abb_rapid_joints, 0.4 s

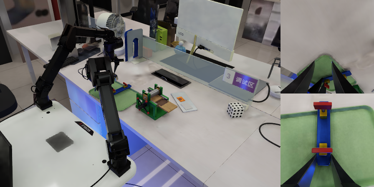R joints 63 141 115 -51 32 67, 311 119 16, 52 -7 -85, -14 -99 0, 34. L joints -6 130 115 -74 0 -55, 442 252 62, -1 -1 -100, 75 -66 0, 40. Camera -377 -765 754, 61 57 -55, 68 -73 0
T_ROB_R: MoveAbsJ [62.6,141.0,114.9,-51.2,32.2,67.4], vmax, fine, tool0;
T_ROB_R: g_MoveTo 33.9;
T_ROB_L: MoveAbsJ [-6.4,129.7,114.9,-73.6,0.1,-54.8], vmax, fine, tool0;
T_ROB_L: g_MoveTo 40.3;

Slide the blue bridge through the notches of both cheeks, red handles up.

T_ROB_R: MoveAbsJ [62.8,138.5,120.3,-58.9,32.8,67.7], vmax, fine, tool0;
T_ROB_R: g_MoveTo 0.0;
T_ROB_L: g_MoveTo 41.0;
